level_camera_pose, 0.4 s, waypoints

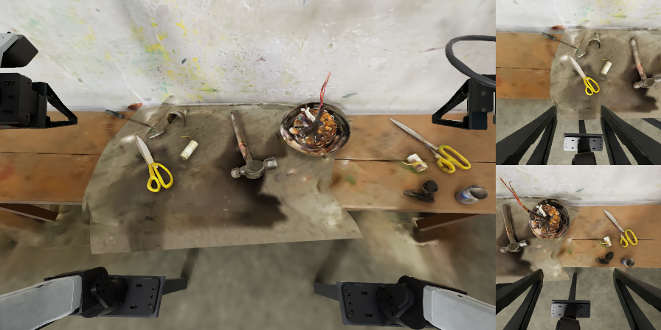R 354 242 216, -2 89 46, 100 3 -1, 98. L -343 257 232, 1 91 42, 100 -2 1, 61. Camera 546, -1 88 48, 100 1 0
R589560304498589546600503499098 L414564308501591542600498501061

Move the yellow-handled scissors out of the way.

L424598317489596524589498546060
